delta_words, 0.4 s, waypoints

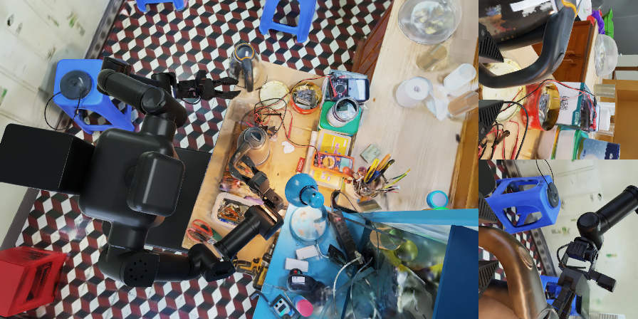R -31 1294 245, -66 33 67, 73 6 68, 44. L -24 1347 599, 92 34 20, 22 -3 -97, 43. Camera 1486, -1 98 19, 100 1 0

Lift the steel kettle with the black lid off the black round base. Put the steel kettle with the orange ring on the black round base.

R left 14 down 11 away 5 tipnear 1 ccw 1 close 1 L close 2
